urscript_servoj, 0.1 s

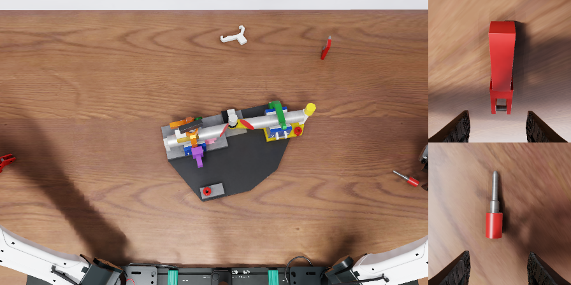R joints -55 115 81 -62 -16 -110, 236 -507 57, 17 23 -96, 81 -58 1, 44. L joints 63 135 109 -73 27 -74, 262 590 51, 35 -33 -88, 66 75 -1, 43. Camera 41 24 908, 32 0 -95, 0 -100 0
servoj([-0.9578, 1.9990, 1.4062, -1.0780, -0.2787, -1.9282]) # right
rq_move(137) # right
servoj([1.0985, 2.3630, 1.9074, -1.2727, 0.4765, -1.2971]) # left
rq_move(139) # left

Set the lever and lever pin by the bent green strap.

servoj([-0.9403, 2.0080, 1.3312, -1.0021, -0.2801, -1.9074]) # right
rq_move(136) # right
servoj([1.0794, 2.3336, 1.8263, -1.1832, 0.4719, -1.3293]) # left
rq_move(136) # left
